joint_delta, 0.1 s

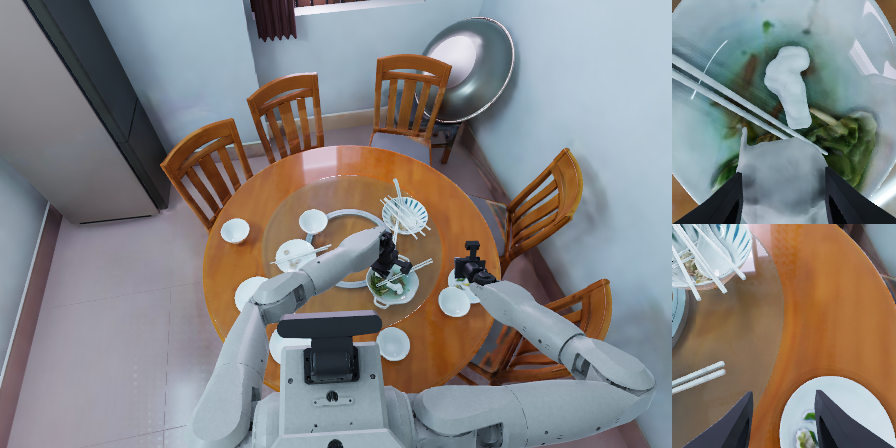R joints -51 -85 84 103 -92 -5 -19, 574 -499 206, 78 -1 -62, -2 -100 -1, 39. L joints 60 -3 -81 -52 -14 16 75, 582 -233 120, -13 -18 -97, -81 59 0, 47. Camera -82 3 1459, 56 -3 -83, -6 -100 0

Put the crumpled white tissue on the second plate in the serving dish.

R501500500498500501502501 L501497499503499497499499
